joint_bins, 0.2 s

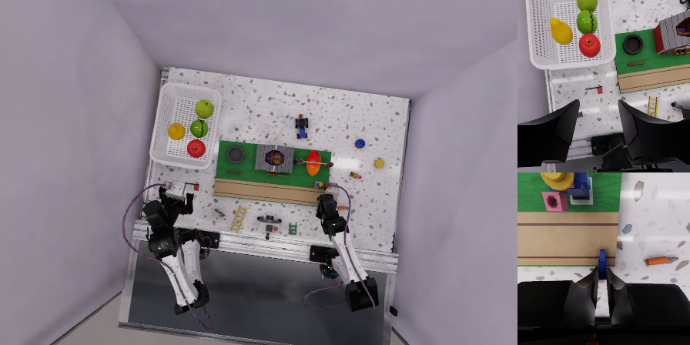R joints 22 71 35 -33 7 19, 206 -228 27, 36 1 -93, 3 -100 0, 11. L joints 26 47 62 -61 24 23, 205 338 238, 75 -9 -66, -12 -99 0, 67. Camera 274 52 1429, 4 1 -100, 13 -99 -1

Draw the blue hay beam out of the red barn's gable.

128 128 128 128 128 129 101 128 128 128 128 128 128 196
